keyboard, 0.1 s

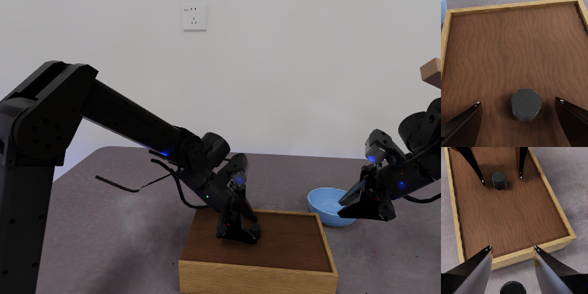R 229 312 473, -65 71 28, 40 0 92, 39. L 65 394 519, 70 71 -9, -14 2 -99, 68. Camera 478, 0 38 93, 100 0 0

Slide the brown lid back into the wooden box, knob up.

-
